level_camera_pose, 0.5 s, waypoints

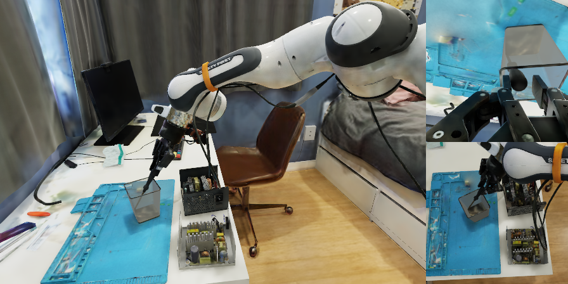R -200 392 683, -46 86 -23, 43 -1 -90, 27. Camera 535, -1 40 92, 100 2 0
R450598421454586477543499410027

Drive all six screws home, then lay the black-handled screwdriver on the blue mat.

R450601421450583476543500410027
